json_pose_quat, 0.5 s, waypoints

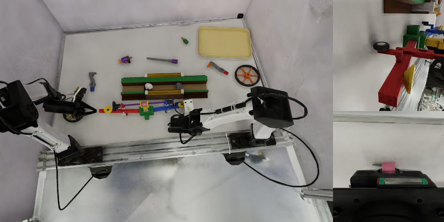R 129 -114 31, 50 -3 -87, -2 100 -4, 25. L 200 329 74, -3 -86 -50, -2 -50 87, 0. Camera -145 5 885, 36 -2 -93, -9 -100 -2
{"right": {"position": [0.129, -0.114, 0.031], "rotation": [0.257, -0.014, 0.966, -0.018], "gripper": 0.025}, "left": {"position": [0.200, 0.329, 0.074], "rotation": [0.499, 0.866, -0.015, -0.008], "gripper": 0.000}}

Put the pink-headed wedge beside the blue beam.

{"right": {"position": [0.128, -0.110, 0.037], "rotation": [0.269, 0.000, 0.963, 0.002], "gripper": 0.014}, "left": {"position": [0.199, 0.329, 0.074]}}
